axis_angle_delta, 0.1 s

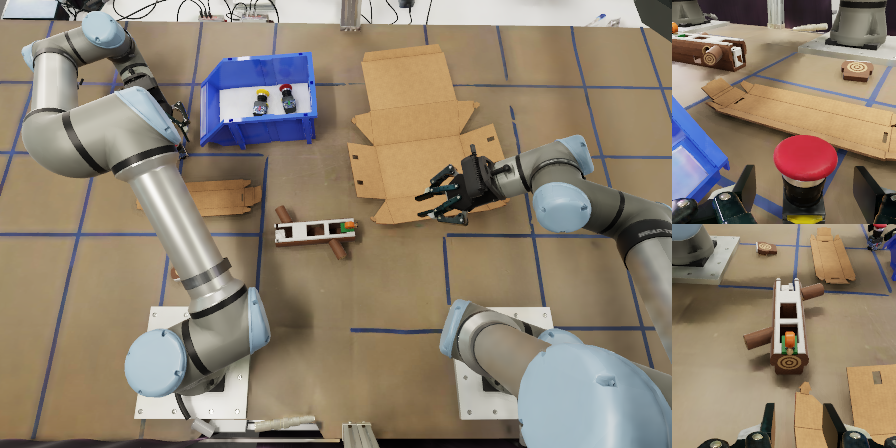R 328 -151 173, -7 76 -64, 100 9 0, 36. L 549 480 51, -81 -46 -35, -50 87 0, 70. Camera 28 52 959, 31 -1 -95, 0 -100 1

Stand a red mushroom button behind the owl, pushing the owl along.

right position: 0.0 0.0 0.0; rotation: 0.62 0.27 -0.73 0.1; gripper: 3.5
left position: -0.1 0.0 2.6; rotation: 0.49 -0.87 0.00 17.9; gripper: 7.0
